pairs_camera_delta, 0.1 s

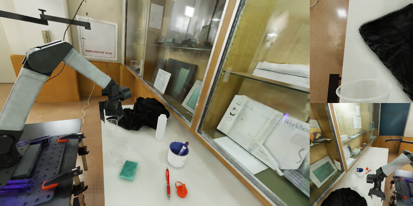R -260 106 735, -37 51 77, 88 -6 47, 74. Camera 527, 13 -90 -41

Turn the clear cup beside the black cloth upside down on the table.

position x=+4 y=+0 z=-5 rotation rx=+16.5 ry=-1.9 rz=+4.3 grip=+1
